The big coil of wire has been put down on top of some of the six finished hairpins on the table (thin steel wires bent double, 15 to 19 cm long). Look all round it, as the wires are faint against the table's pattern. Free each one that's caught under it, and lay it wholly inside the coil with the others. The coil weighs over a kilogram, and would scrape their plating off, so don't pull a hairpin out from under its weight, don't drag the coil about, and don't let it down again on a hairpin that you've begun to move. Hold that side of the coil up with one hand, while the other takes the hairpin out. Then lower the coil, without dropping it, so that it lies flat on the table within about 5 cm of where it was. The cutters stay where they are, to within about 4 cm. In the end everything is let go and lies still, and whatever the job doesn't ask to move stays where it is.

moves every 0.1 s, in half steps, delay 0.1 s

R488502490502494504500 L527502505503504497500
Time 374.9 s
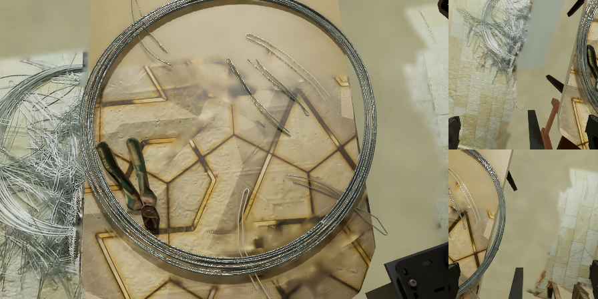C571 R560639343487589544595498532090 L392642288486591539596502529090

R474506481505490509500 L553502508507506495500
R451508462509480518500 L597504515512512492500
R432502451515472526500 L621500520517512488500
R417498447518468531500 L631498523520510488500
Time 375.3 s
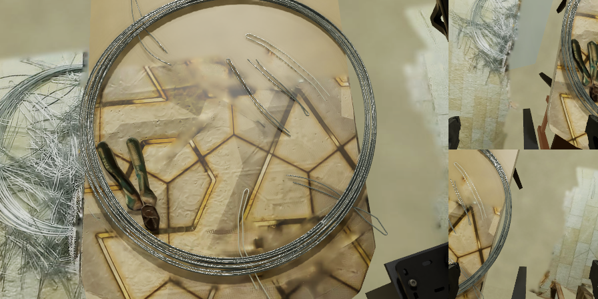C571 R556642338480588544593503537090 L406644289493590542598498519090

R413498448522466534500 L629498527521506487500
R409500450520466535500 L626500530523504485500
R410500451519466537500 L625498534523502485500
R410496451519468537500 L624496538524500484500
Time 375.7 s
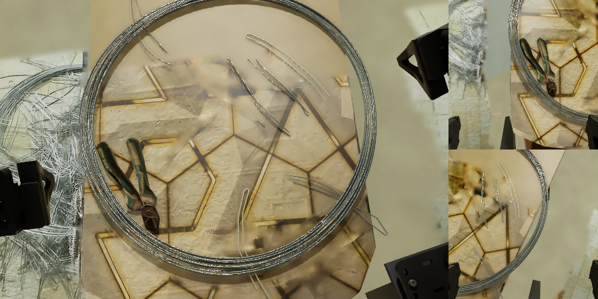C571 R544645328460580545584512554090 L431645291506587548599491505090

R412494453521468538500 L624492541526498485500
R420492459517472535500 L607492540524496484500
R430488468516478531500 L593492541521494487500
R453482487512486523500 L553492536516490490500
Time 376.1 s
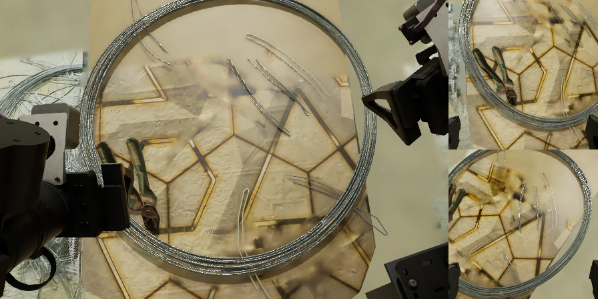C571 R534647320444570543573518566090 L450646293515583554599484497090

R472482500507494516500 L520492529514488493500
R485482506505498512500 L501492521511488496500
R489484504504498508500 L494492516508490499500
R492488501503498505500 L494492513508494499500
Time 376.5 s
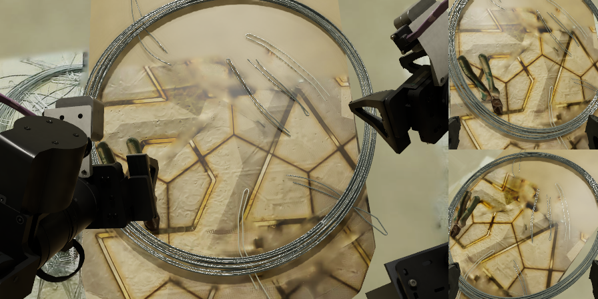C571 R530646319438565543569520569090 L455646296516581557598482498090

R492490501503498505500 L495492512506494499500
R493490499503498505500 L498494509506496499500
R494492498 L498496506
R497496497 L497496503
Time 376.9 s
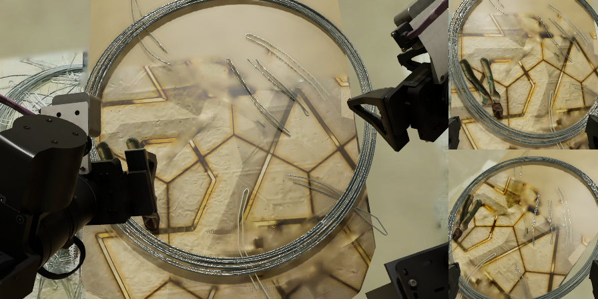C571 R529645319437564544569521569090 L454645297515579559598482500090

hold
hold
hold
hold
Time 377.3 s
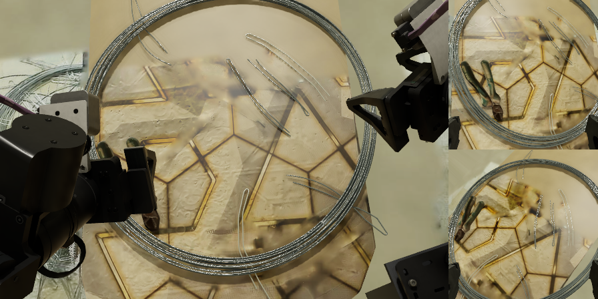C571 R529645319436563544568521570090 L454645297515579560598481500090

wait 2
R497510497498498496500 L501510496499510502500
R494516498496496492500 L501518493500518503500
R491530495493494484495 L503530490502534504500
R491542498491492477495 L507534488502546504500
R493552496490492471493 L513536487505556504493
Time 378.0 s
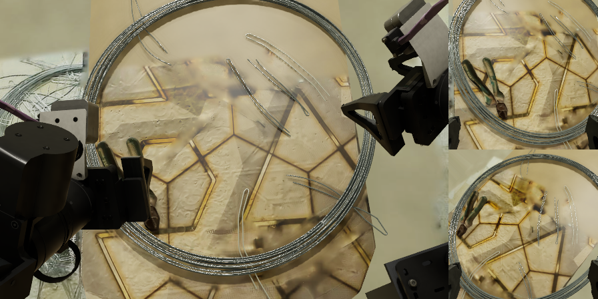C571 R527647318436565540566521572087 L452649296517579558598483494090

R495556496491490467500 L520534488505562504493
R495556493491490464494 L524534486507566504493
R497558495491490464500 L526532488507568504500
R498558493491490464494 L526532485507568504495
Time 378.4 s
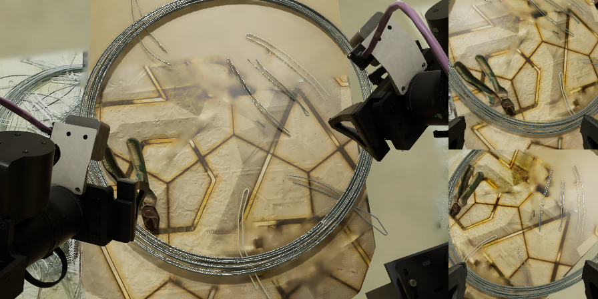C571 R523656316444577529562516577078 L451657294528581552594487469081

R499554494493490465495 L526532485509568502500
R499552494494488464494 L524534484509568502500
R499552494494488464500 L523536482507568501500
R499550494492488462494 L524536481507570501494
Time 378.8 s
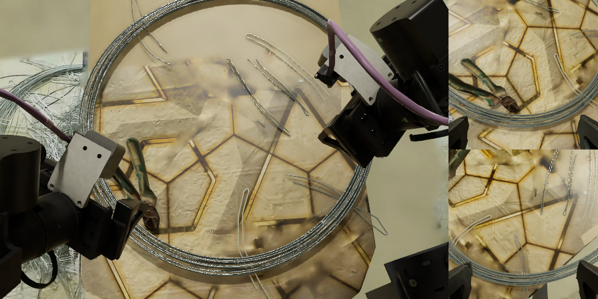C571 R520666314455587520558511581071 L452663292539581544583491444078

R498546496493488465495 L524538481506570502494
R498544496494488466493 L524540478504570501494
R494540498494486466495 L522542477504568501500
R493538496496486468493 L519546471503568500495
